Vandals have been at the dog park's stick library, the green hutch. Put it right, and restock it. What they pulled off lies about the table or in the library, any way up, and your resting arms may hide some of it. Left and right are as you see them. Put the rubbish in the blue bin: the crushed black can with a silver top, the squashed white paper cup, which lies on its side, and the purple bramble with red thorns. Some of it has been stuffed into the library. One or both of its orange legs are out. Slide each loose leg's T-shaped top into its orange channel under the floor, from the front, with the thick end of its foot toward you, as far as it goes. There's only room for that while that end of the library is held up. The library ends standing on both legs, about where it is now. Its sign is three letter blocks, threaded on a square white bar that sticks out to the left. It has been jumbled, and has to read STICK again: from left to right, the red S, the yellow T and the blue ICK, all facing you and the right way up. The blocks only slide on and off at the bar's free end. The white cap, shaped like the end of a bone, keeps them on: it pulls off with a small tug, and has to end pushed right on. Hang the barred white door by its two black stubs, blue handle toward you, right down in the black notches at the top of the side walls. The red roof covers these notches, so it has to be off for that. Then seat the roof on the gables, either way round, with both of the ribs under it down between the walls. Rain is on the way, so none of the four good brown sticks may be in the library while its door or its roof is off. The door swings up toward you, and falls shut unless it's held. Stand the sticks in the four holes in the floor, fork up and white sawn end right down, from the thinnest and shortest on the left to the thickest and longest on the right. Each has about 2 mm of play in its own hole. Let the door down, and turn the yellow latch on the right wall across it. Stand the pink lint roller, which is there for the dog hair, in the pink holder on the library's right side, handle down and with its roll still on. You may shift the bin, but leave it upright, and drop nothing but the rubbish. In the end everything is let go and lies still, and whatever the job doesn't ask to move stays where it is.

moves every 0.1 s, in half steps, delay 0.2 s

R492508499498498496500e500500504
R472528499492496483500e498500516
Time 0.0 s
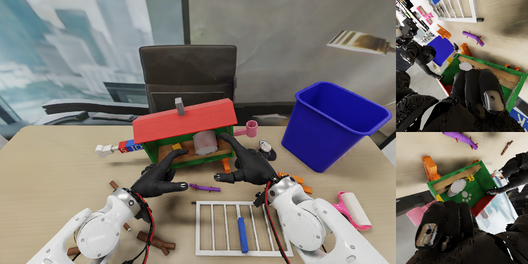C547 R518614324410541517488515402096e583592208 L490620316598518503494512599094e413594208

R452552501485494468500e497500534
R438564498482490458500e495498548
R440572494481492448500e494494558
R452568493484496442500e494492564
R468556495488500443500e494488566
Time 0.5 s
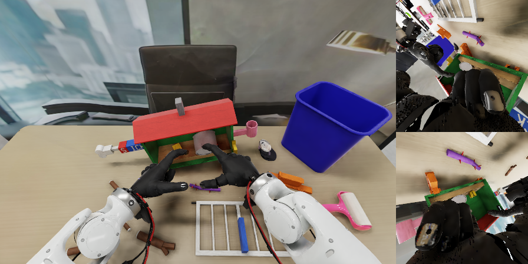C547 R508629323428569506495503400096e582592215 L490620316598518503494512599094e413594208

R488538499491504447500e496484566
R500524498495508453500e496482560
R508510501500510460500e497482550
R508502501503508472500e496486538
R502498502502504484500e498490524
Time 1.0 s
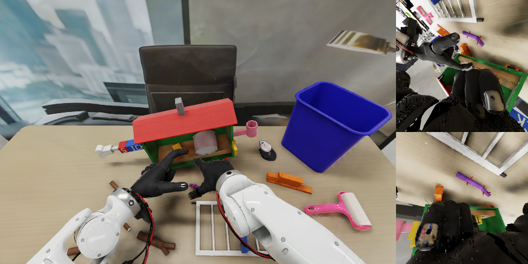C547 R508640322468595502488498401096e581589229 L490620316598518503494512599094e413594208

R500498502501500494500e499496510
hold
hold
hold
hold
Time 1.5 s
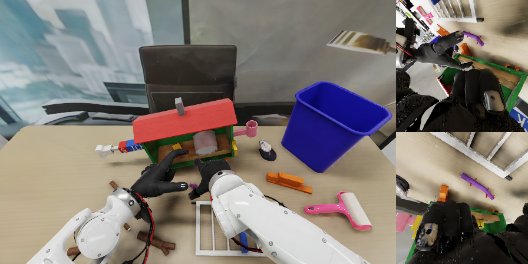C547 R508640323474597504486500401096e580587233 L490620316598518503494512599094e413594208

R498506500500500500460
R494510501500500500460
R492512499500498500467
R490514499500498500483
R492516497500500500494
R492514497
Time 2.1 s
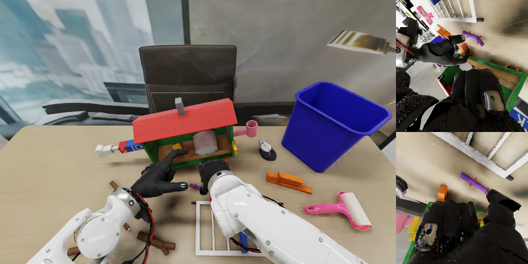C547 R507642323474597504487501401036e579588233 L490620316598518503494512599094e413594208

R492514497
R492514499498498500500
R492514497
R494514499
R494514499
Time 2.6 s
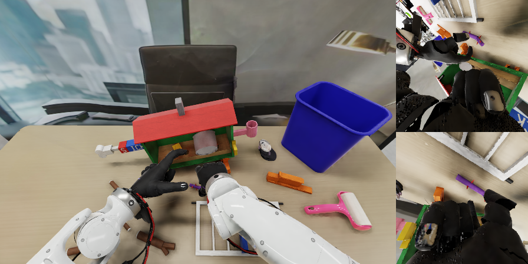C547 R505645323474597503487500401036e577588233 L490620316598518503494512599094e413594208

R494510497
R494512497
R494514497
R496514496
R494514495
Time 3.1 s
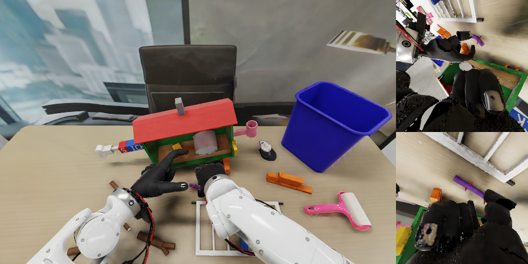C547 R505647324474597504487500401036e576589233 L490620316598518503494512599094e413594208

R494516497
R494512495
R496508496
R496508496
R498508496
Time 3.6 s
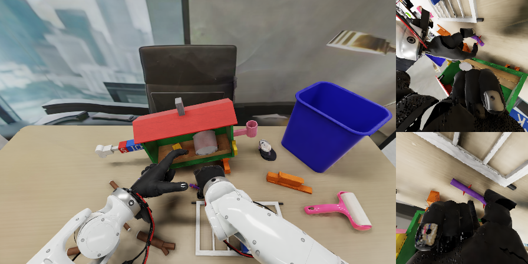C547 R504650324474597503487500401036e575589233 L490620316598518503494512599094e413594208

R498508496
R496508498
R496508498
R496508496
R496508496
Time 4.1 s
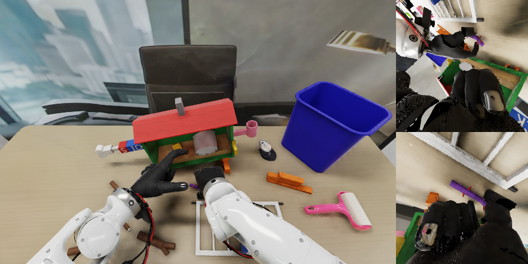C547 R504651324474597503487500401036e574590233 L490620316598518503494512599094e413594208

R496506496
R500500500
hold
hold
hold
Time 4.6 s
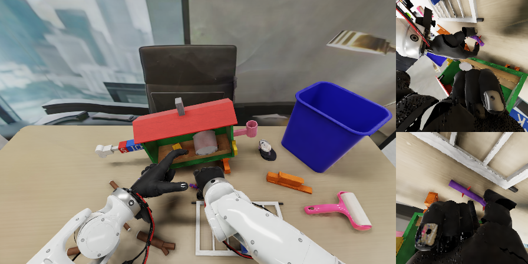C547 R504651324474597503488500401036e574590233 L490620316598518503494512599094e413594208

hold
R498500496502500500485
R499502494502500500485
R499504494500500500487
R498504496500500500492
R500502498500500500485
R500502498500500500488
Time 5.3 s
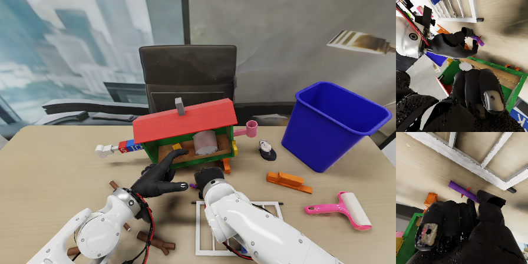C547 R504651323474596504488500401014e574590233 L490620316598518503494512599094e413594208

R498502498500500500493
R500502498500500500493
R500502498500500500493
R500472498
R500442500
R516416506504504500493
R533410507508506499493
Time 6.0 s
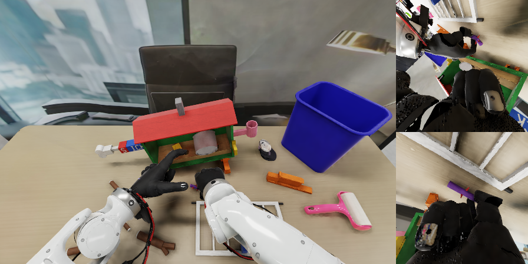C547 R504647322474597502488499401010e577589232 L490620316598518503494512599094e413594208

R560410506510510499493
R578412504510514499493
R588414503510516499493
R587414498508516499493
R587414498508516499493
